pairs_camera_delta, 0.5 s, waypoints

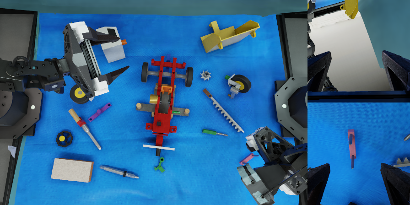R 278 151 555, -6 27 96, -53 -83 19, 62. L -82 -111 483, 77 -32 55, -31 -94 -11, 62. Camera 657, 1 -23 -97

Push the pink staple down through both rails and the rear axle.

R: position x=+0 y=+0 z=+9 rotation rx=+0.9 ry=+1.5 rz=+0.0 grip=+1 | L: position x=+6 y=-3 z=-8 rotation rx=-0.1 ry=+1.1 rz=-0.6 grip=+1
